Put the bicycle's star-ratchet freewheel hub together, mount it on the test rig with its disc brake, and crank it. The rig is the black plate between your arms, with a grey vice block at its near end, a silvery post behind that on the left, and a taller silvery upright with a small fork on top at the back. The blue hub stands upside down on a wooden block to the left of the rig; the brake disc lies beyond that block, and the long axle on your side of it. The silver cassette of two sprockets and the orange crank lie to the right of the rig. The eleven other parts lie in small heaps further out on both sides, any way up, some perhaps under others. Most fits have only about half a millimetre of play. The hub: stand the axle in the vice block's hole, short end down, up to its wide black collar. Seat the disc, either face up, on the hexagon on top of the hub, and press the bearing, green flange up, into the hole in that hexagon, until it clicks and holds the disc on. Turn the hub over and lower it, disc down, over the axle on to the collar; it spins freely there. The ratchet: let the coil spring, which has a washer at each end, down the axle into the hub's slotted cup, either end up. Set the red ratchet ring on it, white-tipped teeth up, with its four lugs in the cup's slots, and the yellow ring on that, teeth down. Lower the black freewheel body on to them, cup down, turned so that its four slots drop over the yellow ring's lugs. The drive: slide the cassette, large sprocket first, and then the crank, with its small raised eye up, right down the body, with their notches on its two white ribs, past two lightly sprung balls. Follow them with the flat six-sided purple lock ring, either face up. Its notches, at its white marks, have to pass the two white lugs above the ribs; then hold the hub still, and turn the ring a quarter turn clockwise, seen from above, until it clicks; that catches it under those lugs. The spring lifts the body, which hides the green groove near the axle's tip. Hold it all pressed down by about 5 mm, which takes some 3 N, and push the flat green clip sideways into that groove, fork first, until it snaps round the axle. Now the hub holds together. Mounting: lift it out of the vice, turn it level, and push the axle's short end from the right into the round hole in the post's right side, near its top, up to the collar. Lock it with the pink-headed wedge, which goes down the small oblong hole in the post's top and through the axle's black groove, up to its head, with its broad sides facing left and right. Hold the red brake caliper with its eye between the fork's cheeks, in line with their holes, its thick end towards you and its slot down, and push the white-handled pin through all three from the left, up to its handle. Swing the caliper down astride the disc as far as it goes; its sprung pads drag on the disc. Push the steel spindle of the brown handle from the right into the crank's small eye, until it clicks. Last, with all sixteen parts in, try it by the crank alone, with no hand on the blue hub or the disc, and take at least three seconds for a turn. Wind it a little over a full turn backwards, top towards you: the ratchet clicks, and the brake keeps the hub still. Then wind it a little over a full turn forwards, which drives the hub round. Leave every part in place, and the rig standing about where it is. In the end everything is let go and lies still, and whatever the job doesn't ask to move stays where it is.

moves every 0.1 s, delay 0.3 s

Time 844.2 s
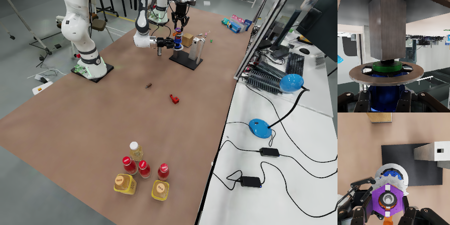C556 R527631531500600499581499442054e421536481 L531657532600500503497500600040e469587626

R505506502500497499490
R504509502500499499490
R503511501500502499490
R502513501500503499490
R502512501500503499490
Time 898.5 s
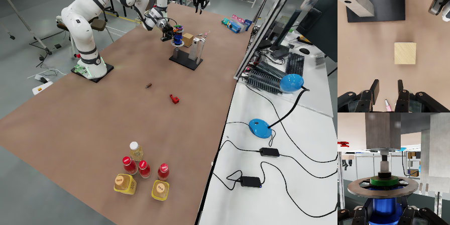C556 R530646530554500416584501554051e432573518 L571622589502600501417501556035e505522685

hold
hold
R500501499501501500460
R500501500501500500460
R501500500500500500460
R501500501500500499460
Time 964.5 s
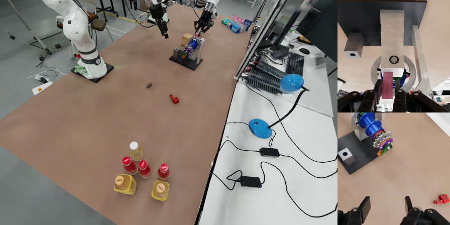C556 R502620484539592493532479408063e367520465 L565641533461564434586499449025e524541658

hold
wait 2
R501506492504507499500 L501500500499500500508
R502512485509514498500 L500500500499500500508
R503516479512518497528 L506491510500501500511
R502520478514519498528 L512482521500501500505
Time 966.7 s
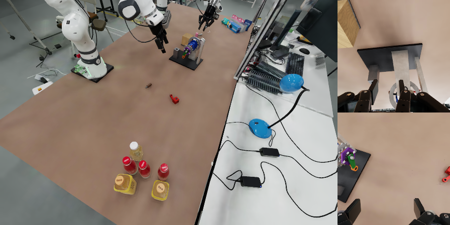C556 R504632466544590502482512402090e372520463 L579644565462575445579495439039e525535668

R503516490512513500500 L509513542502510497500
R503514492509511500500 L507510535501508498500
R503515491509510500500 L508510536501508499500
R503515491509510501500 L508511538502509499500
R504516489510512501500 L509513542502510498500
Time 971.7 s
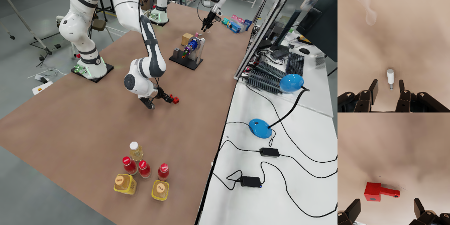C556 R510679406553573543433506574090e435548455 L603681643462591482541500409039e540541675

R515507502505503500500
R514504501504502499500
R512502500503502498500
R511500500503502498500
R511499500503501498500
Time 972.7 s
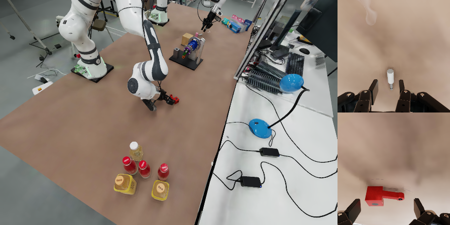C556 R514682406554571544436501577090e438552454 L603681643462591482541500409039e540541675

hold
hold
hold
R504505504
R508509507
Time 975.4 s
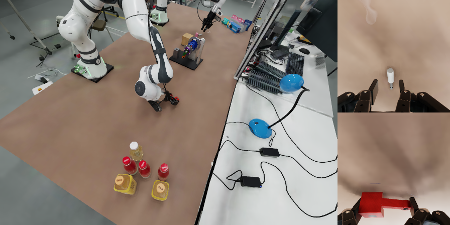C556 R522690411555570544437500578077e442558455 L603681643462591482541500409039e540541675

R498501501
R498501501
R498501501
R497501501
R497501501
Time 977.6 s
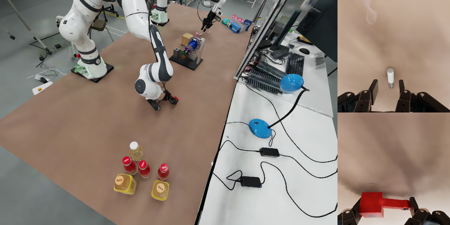C556 R520689411553573543436501577077e441557456 L603681643462591483541500409039e540541675

R508478498482482483490
R509478498482482482490
R510478498482482482490
R511478498482482481490
R512478497482483482490
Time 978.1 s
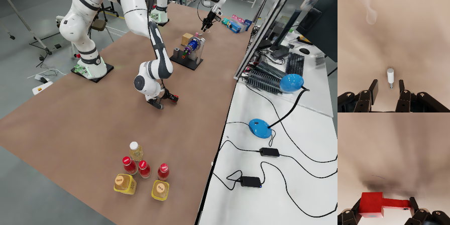C556 R519688411553575540423523559077e440554458 L603681643462591483541500409039e540541675

R512478497482483482490
R512478497482484482490
R512478497482484483490
R512478496483485484490
R511479496484485485490
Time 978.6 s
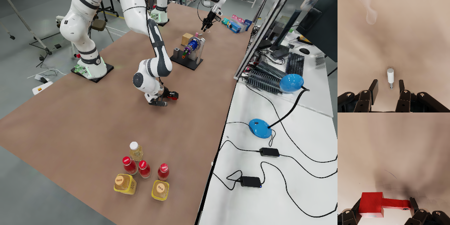C556 R519687412554575537417544532077e439552459 L603681643462591483541500409039e540541675

R512479496485486485490
R512479496485487485490
R512479496486488486490
R512479496486489487490
R512479496487489487490
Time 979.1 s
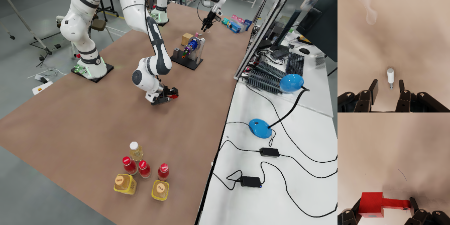C556 R519686412556576534419558505077e438551461 L603681643462591483541500409039e540541675

R512479496488490487490
R512479496488490487490
R512479495488490488490
R512479495488491488490
R513479495489491488490
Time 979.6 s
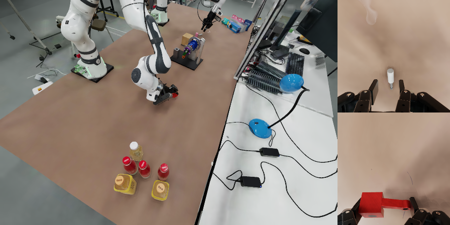C556 R519685412557576531425564484077e437550462 L603681643462591483541500409039e540541675

R513479496489491488490
R513479496489491489490
R513479495488491489490
R513479495488491489490
R513479496488491488490
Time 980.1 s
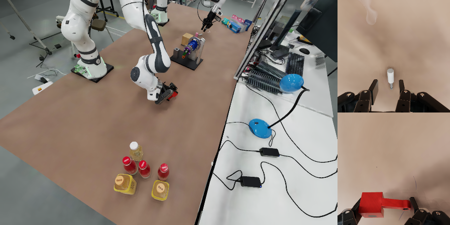C556 R519685412558576529432565466077e437549463 L603681643462591483541500409039e540541675

R512479496488490488490
R512479495488490488490
R512479495488490489490
R512479494488490489490
R513480495488490489490
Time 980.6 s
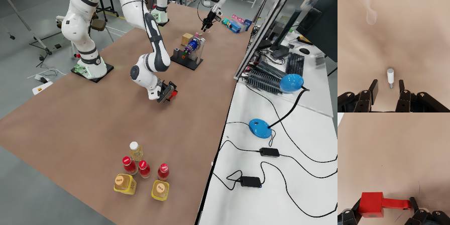C556 R519684412559576526441563450077e436548464 L603681643462591483541500409039e540541675

R513481495487490489490
R513482495487490489490
R513482495487490489490
R513482495487490489490
R513482495487490489490
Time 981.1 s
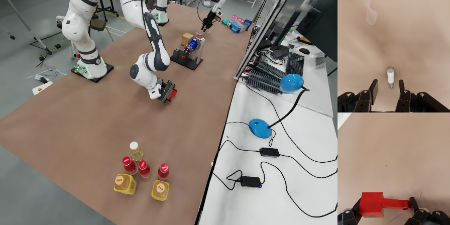C556 R518684411560576524452558434077e436548465 L603681643462591483541500409039e540541675

R513482495487490489490
R513482495487490489490
R513483494487490489490
R513483494487490489490
R513483494486490489490
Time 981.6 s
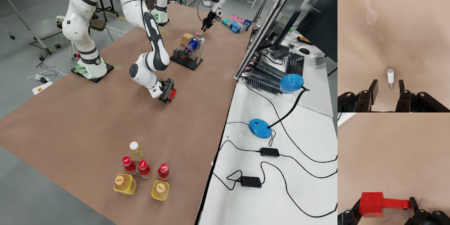C556 R518684411561576522465550421077e436548466 L603681643462591483541500409039e540541675

R513484494486489490490
R514484494486489490490
R514484494485489490490
R514484494485489490490
R514485494485489490490
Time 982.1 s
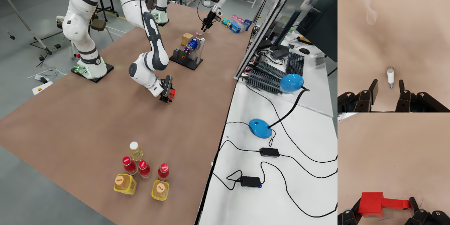C556 R518685411562576519479540411077e436548467 L603681643462591483541500409039e540541675

R514486494485489490490
R514486493484488490490
R514487493484488490490
R514487492484488491490
R514488492483488491490
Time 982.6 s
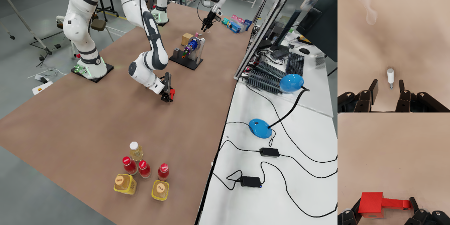C556 R518685412563576517494526404077e436548469 L603681643462591483541500409039e540541675

R515488492483488491490
R515489492483488491490
R515492492488492492490
R515495492492495493490
R515497492495498494490
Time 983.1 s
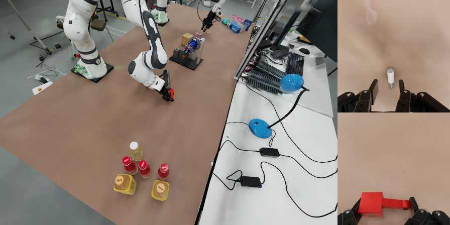C556 R518685412565575514511509401077e436548470 L603681643462591483541500409039e540541675

R515498492496498494490
R517498493497499494490
R518495494497499493490
R520492495498499493490
R521489495498498493490
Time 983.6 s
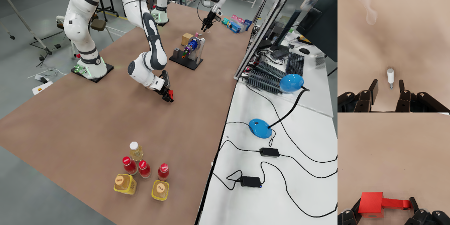C556 R517687411564576512516502401077e437549472 L603681643462591483541500409039e540541675

R522488495498498493490
R522487495498498493490
R522487495498499493490
R519489495499499494490
R513493496499499495490
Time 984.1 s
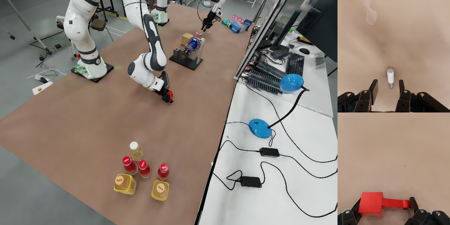C556 R516689411564576511516501401077e438550472 L603681643462591483541500409039e540541675

R506497496
R501500496
R499501498
hold
hold
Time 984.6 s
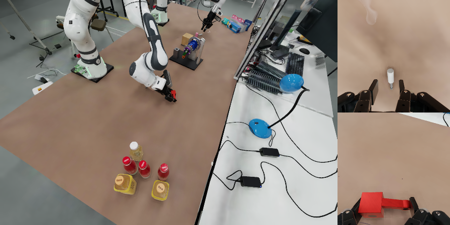C556 R522685410569572511517499401077e438550472 L603681643462591483541500409039e540541675

R500501502
hold
hold
hold
hold
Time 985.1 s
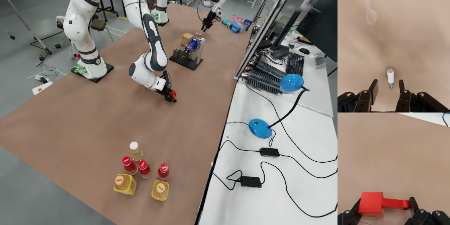C556 R522686410569572511517499401077e438551471 L603681643462591483541500409039e540541675

R500502499
R500504499
R500506500
R500508500
R500509500
R501509500
R501506499
R501504499
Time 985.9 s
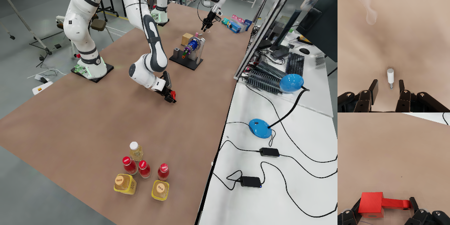C556 R521687410569572511517499401077e439551471 L603681643462591483541500409039e540541675

R501501500
R501500500
hold
hold
R501500500501500500514
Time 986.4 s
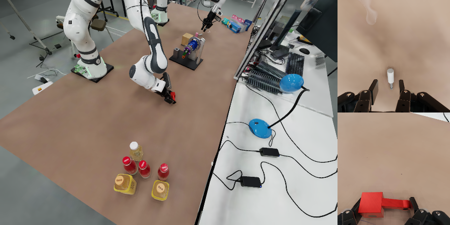C556 R521689410569572511517499401077e440553471 L603681643462591483541500409039e540541675

R501500500501500500513
R500500500500500500513
R500501500500500501506
R499501501
R499501501
R499502501
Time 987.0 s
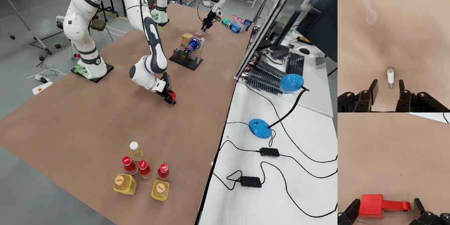C556 R522689409569572511517499401091e440553471 L603681643462591483541500409039e540541675

R498501501
R498501500
R498501500
R498501500
R487489498500500501464
R476477497500500501464
R475474498502508504469
R477472502505516507478
R483473509507521509478
R487475515507523510478
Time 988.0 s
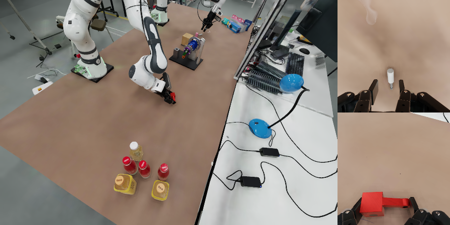C556 R520688408568573510517498401077e439552471 L603681643462591483541500409039e540541675

R490478517507525510490
R490481517507526510490
R491483516507526509490
R494484514506526508490
R497484512505526507490
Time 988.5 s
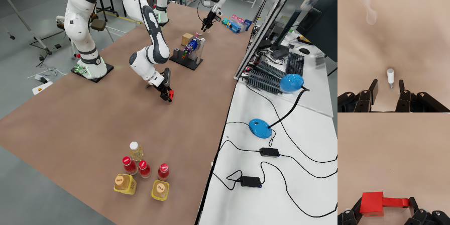C556 R516682408560580497489504401077e433545474 L603681643462591483541500409039e540541675

R500484511504526506490
R501485511503525505490
R502486511502525504490
R502488511501525503490
R500489509501522502490
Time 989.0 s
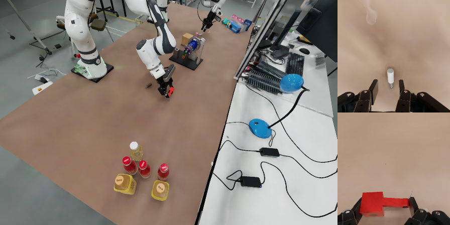C556 R514679412547587484457506410077e430543478 L603681643462591483541500409039e540541675

R497492509501518502490
R493495508500517502490
R491497505499517503490
R491498505499517503490
R492500506499518504490
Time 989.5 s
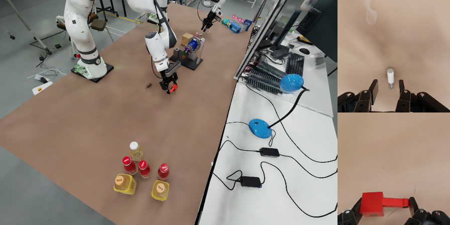C556 R517675415538589474435505424077e429543483 L603681643462591483541500409039e540541675

R493499505499519504490
R494498504498521503490
R495497503496523503490
R498496503495525503490
R501495503494526502490
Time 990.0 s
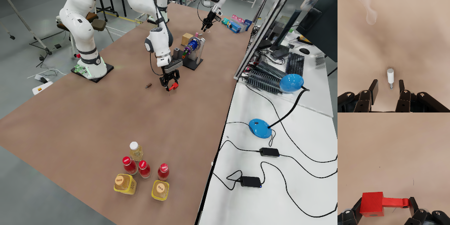C556 R517674419529590467421504439077e428549498 L603681643462591483541500409039e540541675

R504493503493526502490
R503494500493520501490
R503496496493516501490
R502500493494514501490
R501502492496514501490
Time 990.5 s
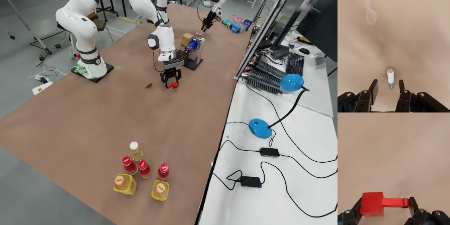C556 R516674422516589458407500464077e427561515 L603681643462591483541500409039e540541675

R501502493496513501490
R502499495497509501490
R501497497498506501490
R501495498499504501490
R500494499500503501490
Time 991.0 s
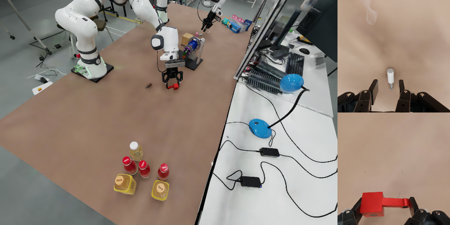C556 R517676421509587451402498479077e427572522 L603681643462591483541500409039e540541675

R499493499
R499493500
R499494501
R499497502
R499499502
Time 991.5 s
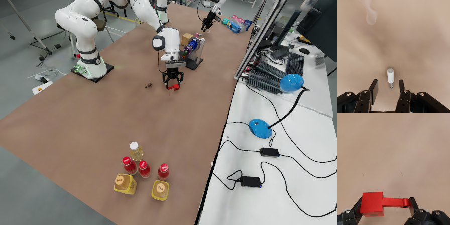C556 R518676420507586449402497482077e428575523 L603681643462591483541500409039e540541675

R499500502
R499500502
R499500502
hold
hold
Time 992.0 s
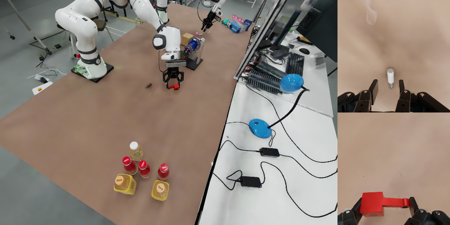C556 R518675420506586449401497484077e428574523 L603681643462591483541500409039e540541675

hold
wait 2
R499504500497494498490
R499508500494487496490
R499511500491482495490
R498515502490480495490
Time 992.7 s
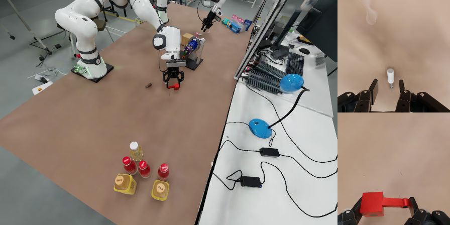C556 R518675420506586449401497483077e428575523 L603681643462591483541500409039e540541675

R497513502491480496490
R498510501491481496490
R498508499492483496490
R499507498492485496490
R498507496495490498490
